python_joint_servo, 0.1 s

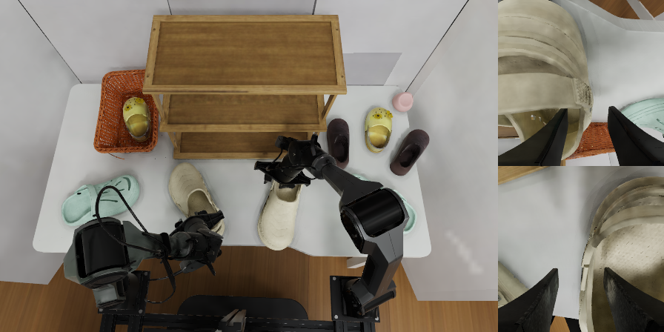R joints 26 112 -66 22 44 23, 304 -84 69, -3 30 -95, -18 -94 -29, 43. L joints -73 102 -38 44 53 47, 181 153 74, 46 37 -81, -49 86 11, 41. Camera -25 -31 1021, 37 2 -93, 4 -100 -1
right.servo_j([0.461, 1.950, -1.143, 0.386, 0.773, 0.393])
right.gripper.move(0.043)
left.servo_j([-1.266, 1.780, -0.657, 0.775, 0.933, 0.827])
left.gripper.move(0.041)

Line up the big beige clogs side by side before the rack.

right.servo_j([0.472, 1.982, -1.117, 0.406, 0.702, 0.367])
right.gripper.move(0.042)
left.servo_j([-1.243, 1.824, -0.623, 0.822, 0.865, 0.766])
left.gripper.move(0.040)
